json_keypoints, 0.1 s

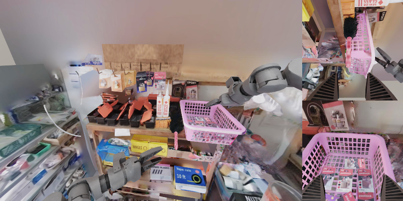R 513 -385 204, 74 -5 -67, -7 -100 0, 119. L 291 -17 44, 53 -85 -1, -1 -2 100, 60. Base. Camera -112 24 492, 93 0 -37, 1 -100 1
{"right": {"points": [424.3, -379.6, 284.0, 518.1, -315.8, 204.1, 508.9, -454.6, 203.6]}, "left": {"points": [227.6, 85.1, 45.3, 290.8, -17.5, 83.5, 291.5, -15.8, 3.9]}, "base": [0.0, 0.0, 0.000]}

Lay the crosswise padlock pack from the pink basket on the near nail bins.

{"right": {"points": [424.4, -379.6, 284.0, 518.0, -315.9, 204.0, 508.9, -454.5, 203.6]}, "left": {"points": [227.6, 84.9, 45.4, 290.6, -17.8, 83.9, 291.4, -16.1, 3.8]}, "base": [9.2, -1.8, 0.003]}
